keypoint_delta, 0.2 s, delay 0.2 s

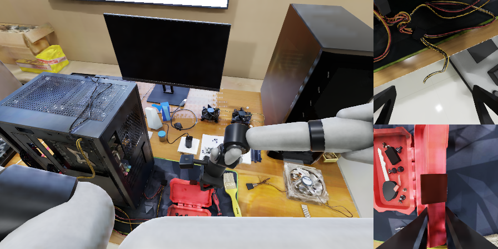R 59 592 285, -28 95 -13, 14 17 98, 18. L -340 587 121, 29 86 41, 82 0 -58, 89. Base. Camera 678, 0 72 70, 100 0 0

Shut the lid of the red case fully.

R495487451509513568509493559 L500500500504500497496500503 B500500500
